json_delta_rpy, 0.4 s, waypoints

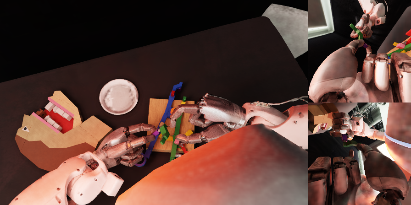R 308 -44 231, -2 94 -33, -97 -9 -21, 20, tips -51 -78 195, -47 -105 195, -28 -77 96, -8 -81 89, 9 -88 81. L 328 7 184, -28 -91 30, 46 -40 -79, 13, tips -49 82 191, -49 105 193, -29 79 95, -10 81 92, 9 87 82. Camera 186 62 801, 34 -14 -93, -37 -93 0

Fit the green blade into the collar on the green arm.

{"right": {"position": {"x": -2.6, "y": 23.1, "z": -8.9}, "rotation": {"roll": 0.4, "pitch": -2.9, "yaw": 0.9}, "grip": 0.24, "thumb": {"thumb_x": 0.1, "thumb_y": -0.2, "thumb_z": -0.1}, "index": {"index_x": 0.1, "index_y": 0.3, "index_z": -0.1}, "middle": {"middle_x": 0.1, "middle_y": 0.1, "middle_z": 0.1}}, "left": {"position": {"x": -0.1, "y": -0.1, "z": -0.2}, "grip": 0.00, "thumb": {"thumb_x": -0.1, "thumb_y": -0.2, "thumb_z": 0.1}, "index": {"index_x": 0.1, "index_y": -0.2, "index_z": -0.1}, "middle": {"middle_x": 0.0, "middle_y": 0.1, "middle_z": -0.1}}}
